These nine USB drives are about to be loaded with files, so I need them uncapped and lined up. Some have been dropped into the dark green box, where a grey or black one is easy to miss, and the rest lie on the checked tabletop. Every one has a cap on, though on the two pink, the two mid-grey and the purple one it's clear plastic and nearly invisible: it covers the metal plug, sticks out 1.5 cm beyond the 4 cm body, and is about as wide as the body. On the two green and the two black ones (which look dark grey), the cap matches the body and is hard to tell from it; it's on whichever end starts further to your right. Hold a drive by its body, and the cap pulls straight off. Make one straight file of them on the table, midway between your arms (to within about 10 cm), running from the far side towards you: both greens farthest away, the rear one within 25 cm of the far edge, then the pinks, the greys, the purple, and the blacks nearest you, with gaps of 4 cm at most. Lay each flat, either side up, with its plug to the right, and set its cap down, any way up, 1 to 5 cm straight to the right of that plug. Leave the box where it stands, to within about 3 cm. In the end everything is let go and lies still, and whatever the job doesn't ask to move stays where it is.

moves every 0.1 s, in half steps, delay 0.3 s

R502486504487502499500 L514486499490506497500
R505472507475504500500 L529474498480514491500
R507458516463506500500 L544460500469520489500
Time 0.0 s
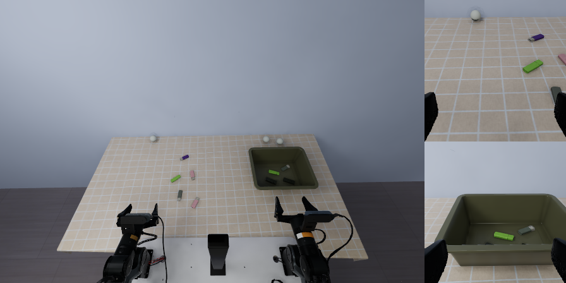C551 R575672319501516599600502499100 L426683311500536593600503499100

R510454522461506501500 L550454501464522486500
R511460529459506500500 L552450506459520491500
R513464533459506500500 L554448510457518491500
R513470537459504500500 L562450517458514497500
R514474540461504501500 L567452520459510500500
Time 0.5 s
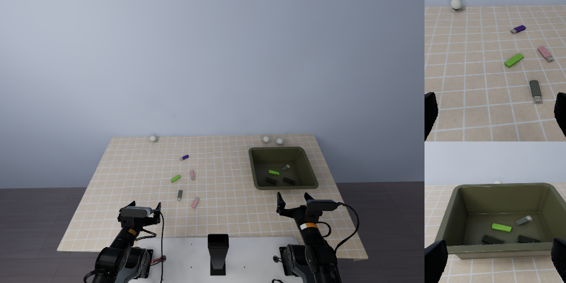C551 R576665322503538592600503495100 L433675311512552585599497487100

R510482531469502501500 L551462520469504503500
R510488535472502500500 L548464525474498508500
R512494539472502500500 L554470526478500510500
R513494542474502501500 L559470526479500509500
R511496529482502499500 L538480519487500506500
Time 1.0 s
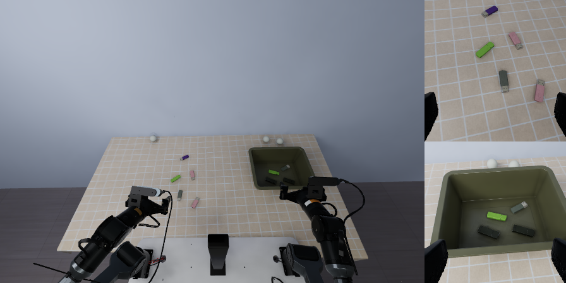C551 R578660329505560580600502492100 L444664315519571568598493480100

R510496527484502500500 L533486512490498506500
R510498527481502501500 L533490507492498507500
R512498528481502501500 L535490508491498508500
R511498525484502500500 L527490509493498508500
R511498518487502499500 L521494507494498506500
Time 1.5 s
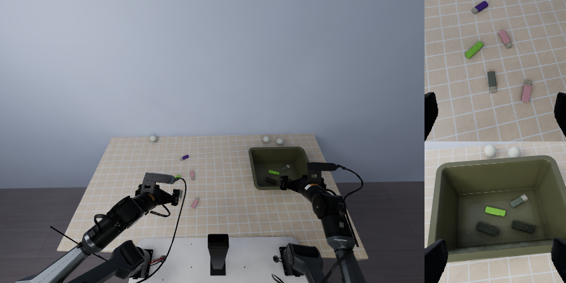C551 R579659336505571570600503491100 L453659319516578561598496480100

R509498517488502500500 L518496505495498504500
R510500515489502499500 L517496503495498504500
R512502516489502499500 L517496503
R512502516489502499500 L517496503497498505500
R512500516489502499500 L517496503
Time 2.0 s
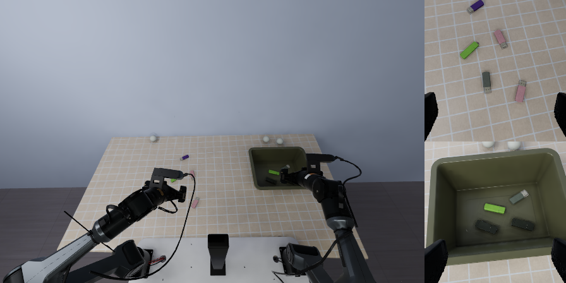C551 R580659340504577563599503490100 L458657320513580559598498480100

R509500512491502500500 L512498502
R508498507 L506500501
R508500502
R508500502
R508498502
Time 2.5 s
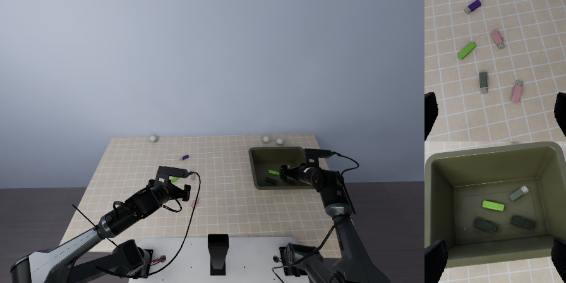C551 R581661343504581558599503489100 L461657321511581558598500481100

R506498501
R506498501
R503498502
R503498502
R503498502
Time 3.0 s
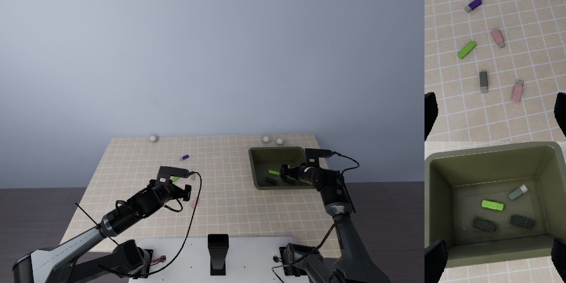C551 R581661343504582558599503488100 L461657321511581557598500481100

R503498502
R503498502
R503498502
hold
hold
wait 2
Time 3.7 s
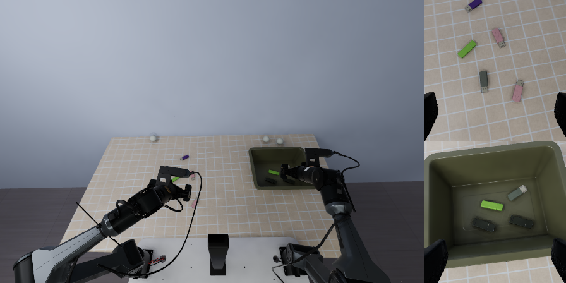C551 R581660343505582557599503488100 L461657321510581557598501481100

R485506505500500500460 L494514515498496496460
R466512511499502502460 L489530528495490493460
R452518516498508508460 L488536533494480483460
R444522521497514514468 L491536527491474476467
R443522523494520519481 L493532524489468471480
R441520524494524522493 L494530522488464468493
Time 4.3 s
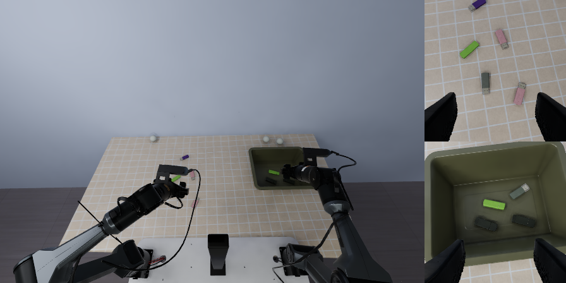C551 R578662344505583556599503487054 L459660324509582556599498487054

R443518523493526524500 L494532522488462468500
R445520519491526525500 L494530522487462470500
R446520518489526524500 L494530522487462470500
R447522516487526523500 L494530522486462469500
R445522515487528523500 L494530522486462469500
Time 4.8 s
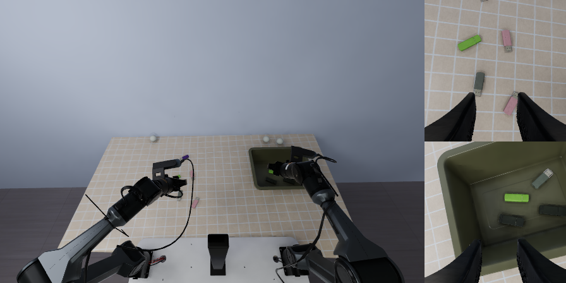C551 R566667348501587550594516470034 L458665329511584553597480512034

R445524512484528523500 L494530522487460470500
R445524512484528523500 L494530522487460470500
R443524511484528523500 L494530522486458472500
R443524511484528523500 L493528521486458472500
R443524511484530521500 L493528521486458472500
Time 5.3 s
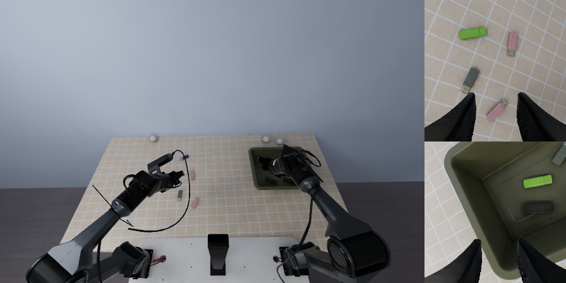C551 R556671352498591542584525451034 L456671333513587548585465540034

R443524511484530521500 L492528523488458472500
R442524509484530521500 L493528524487458474500
R442524509481530521500 L492528523487458474500
R442524509481528521500 L492528523487458474500
R442524509480528519500 L492526526487458474500
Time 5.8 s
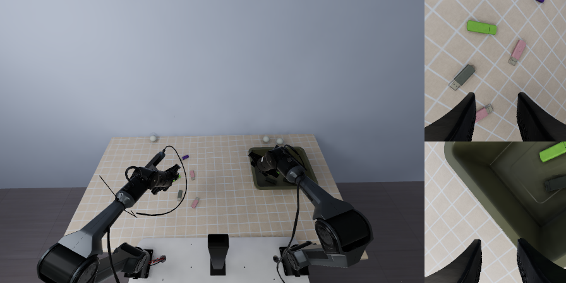C551 R546676356493594534568529433034 L455676338515589542564458565034

R443526507480530519500 L492526526487456474500
R443526507480530519500 L492524526487456474500
R443526507480530519500 L491520527487456474500
R441526506479530516500 L493520528488456477500
R443524507479530516500 L493520528488456477500
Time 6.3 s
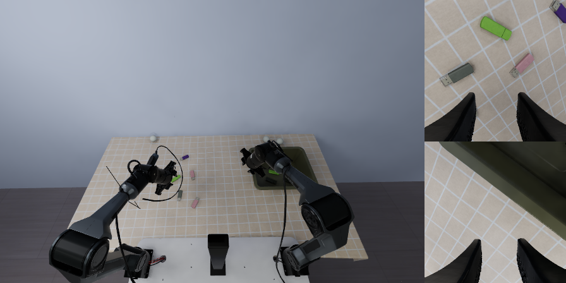C551 R535682359488596525550527418034 L454682341517592536536460584034

R444526505478530515500 L491522527487454479500
R444526505478530515500 L491522527487454479500
R443526502478530515500 L491524527485454478500
R443526502478530515500 L491524527487454479500
R445526503476530514500 L491524525486454480500
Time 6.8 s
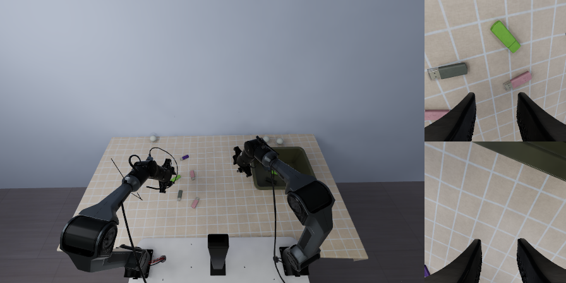C551 R525687362483597515529520407034 L452687346519593531504468595034

R445528503477530512500 L491524525486454480500
R443530502475528511500 L491524525485454482500
R446530502478526510500 L491524525485454482500
R461520496484518507500 L495514518489468487500
R466518495487514506500 L494514515491470488500
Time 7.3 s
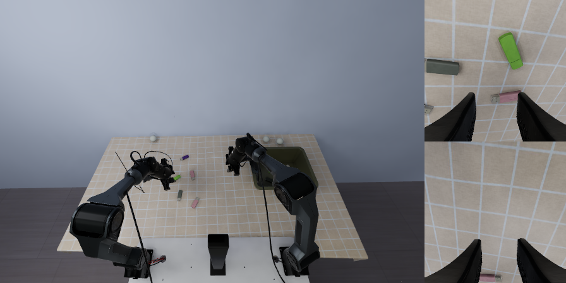C551 R514695366477597505506507400034 L451693351521595525470482594034

R468518496488512505500 L494516515491472488500
R467518497490510506500 L495518513489470487500
R476512493491506504500 L497512510493478492500
R482508492494502503500 L498510508497484494500
R484506491 L496512507498490495500
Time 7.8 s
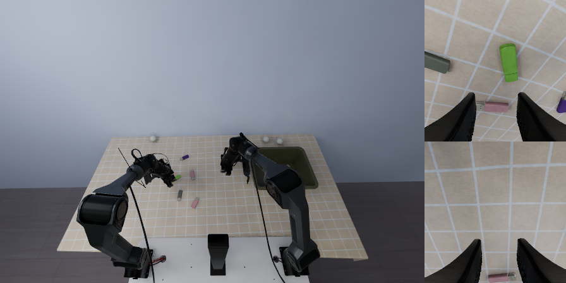C551 R509699367475597501497501400034 L450697354523595521453491588034

R486506492 L497514510500492496500
R484506491 L496516511500492496500
R483506493 L494516510499492497500
R485506494 L494516510499492497500
R487504495 L495510509502494497500
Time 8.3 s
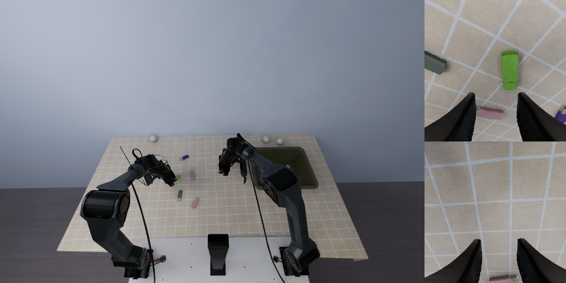C551 R507701367475597500496499400034 L450700355524595520447496585034

R489500496 L496502507504494498500
R489498496 L496498507504496498500
R489496496 L498500503
R489496496
R489496496
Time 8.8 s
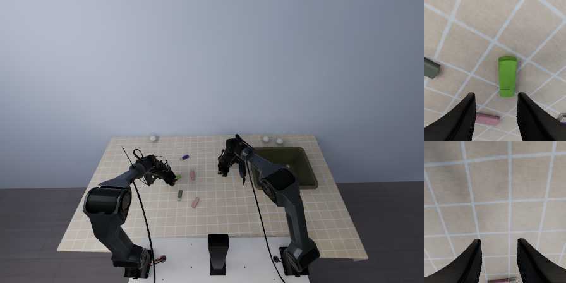C551 R506702367475597499496498400034 L449702356524595520445497584034

R490496497
R491498495
R493498496
R493498496
R495498497
R495498497
R495498497
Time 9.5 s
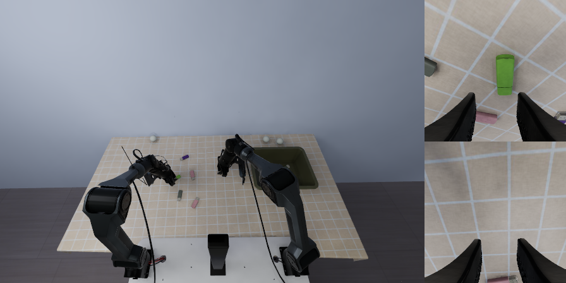C551 R505702367475597499496498400034 L449702357525595521444496583034

R495498497
R495498497
R495498497
hold
hold
hold
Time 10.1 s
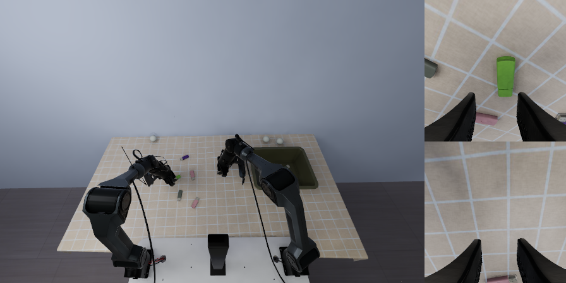C551 R505702366474597499496497400034 L449702357525595521444496583034

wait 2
L492510502
L484520505502500501500
L484520505
L489526503
L495526502
L496526502500500500500
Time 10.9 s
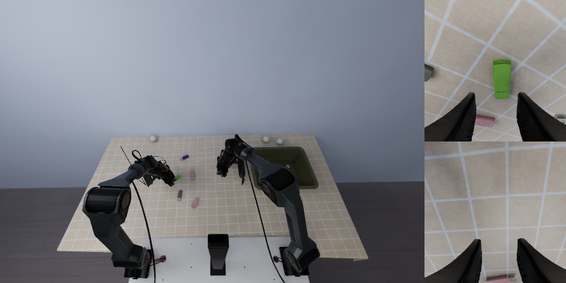C551 R505702366474597498496497400034 L447704357524594522444495583034

L496524502
L498520503
L499520502
L502522501
L502522501
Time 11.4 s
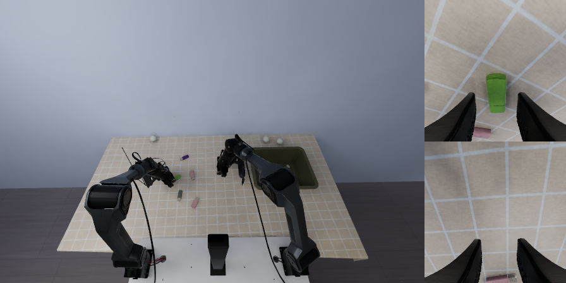C551 R505702366474597498496497400034 L446707358524594523444495583034

L503516499
L503510499
L501506498
L502506497
L502506497
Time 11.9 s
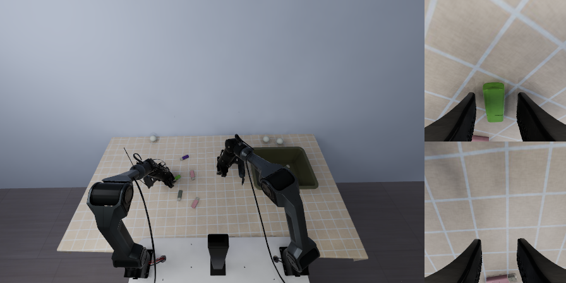C551 R505702366474597498496497400034 L446710358524594523444494583034

L502506497
L503506499
L503506499
L503504499
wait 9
R500500500500502500508 L499500502502500501466
R500500500500502500508 L499500502502500501466
L499500502502500501480
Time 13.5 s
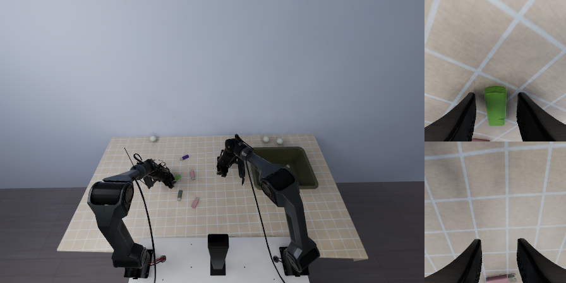C551 R505702366474597498496497400034 L446710358524594522444495583034

L501500498500500500483
L501500498500500500483
L502500497500500500483
R502498501 L511480497500504500490
R502496501 L522462498499506502490
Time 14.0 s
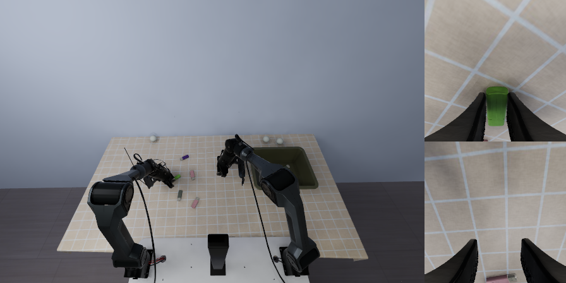C551 R505702366474597499495497400041 L446710358524594523444494582017

R502496501 L546450503499518502490
R503496502 L568446511499528502490
R503496502 L567456508499530502490
R503494502 L573464509499532502490
R505492503 L576474508498532503490
R505492503 L572482507496530502490
R505492503 L575486506496532502490
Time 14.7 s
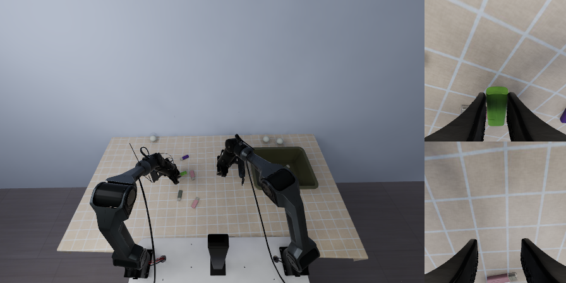C551 R505702366474597499495497400041 L457702361526594520457493590017

R505494503502502501500 L578488508496534502490
R507494504 L571490508499532502490
R507496504 L574494508499534502490
R505498503 L577498507499536502490
R505500503 L570500506499534502490
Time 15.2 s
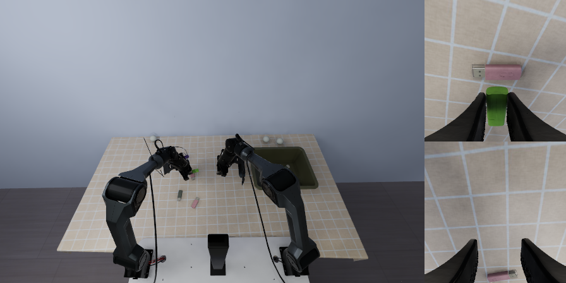C551 R505700366473596499495498400041 L473700364529595514476493597017

R505500503 L567504504499532502490
R505500503 L561506502500528500490
R505500503 L556508502500526500490
R501512503 L544510500500520500490
R498522503 L533508498499512502490
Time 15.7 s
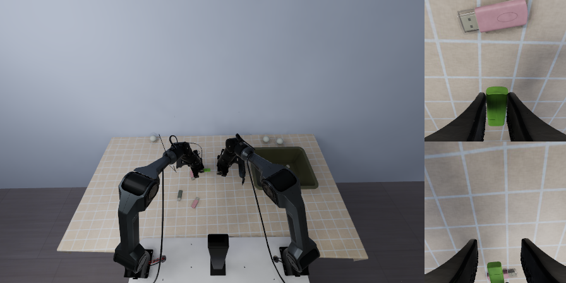C551 R505700366473596500495498400041 L488701366532594508496493600017

R496528502 L525506496499508502490
R495530502 L521504496
R496528500 L514502496
R494526499 L505500498
R492526498 L503496499
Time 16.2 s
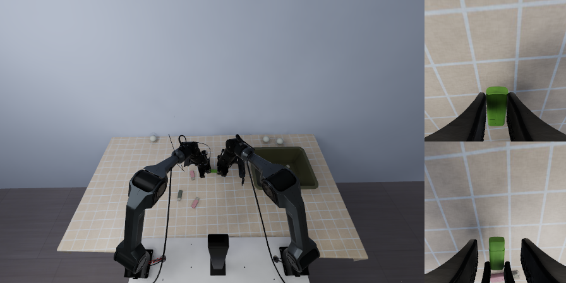C551 R505702367473596501494499400041 L495704366533594505505493600017

R493528496 L501494498
R493530496 L501494498
R495524497 L499494497
R495518497 L499494497
R498514496 L499494497
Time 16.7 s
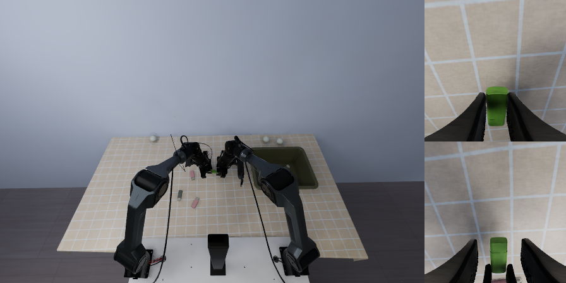C551 R504706367473596501493499400041 L495704366533594505505493600017

R498512496 L499494497
R498512496 L499494497
R498512496 L501494498
R498512496 L501494498
R498512496 L500496500
R498510496
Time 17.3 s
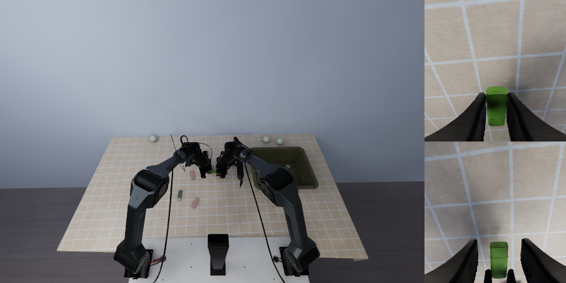C551 R504706367473596501493499400041 L495704366532595505505493600017

R498506499
hold
hold
hold
hold
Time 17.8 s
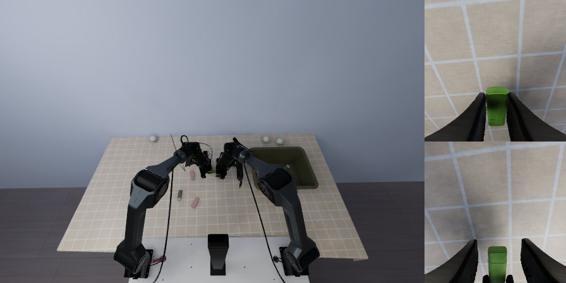C551 R503708366474596500493498400041 L495704366532595505506493600017

R505496503
R510496503
R510496503
R510496503
R508496502
R508496502
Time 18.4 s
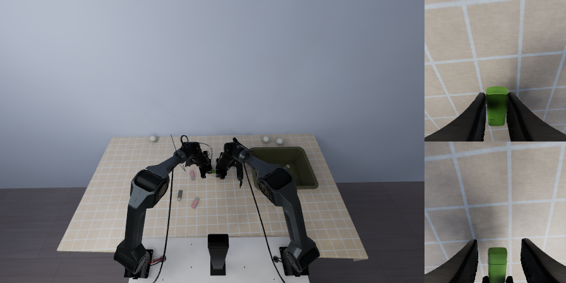C551 R504708366473596500495498400041 L495704366532595504506493600017

R506496501
R503496502
R502496501
R500494500
R499494502
